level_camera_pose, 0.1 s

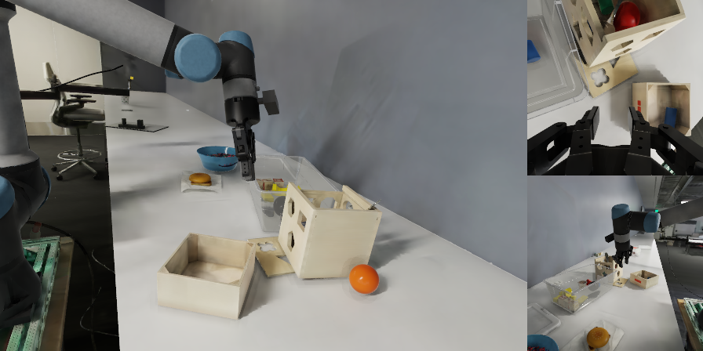R -17 204 636, 17 90 -40, -17 -37 -91, 35. Camera 367, 3 31 95, 100 -8 0
R496551409517590460483463409035

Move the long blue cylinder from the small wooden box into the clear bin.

R484551394514589456477459412035
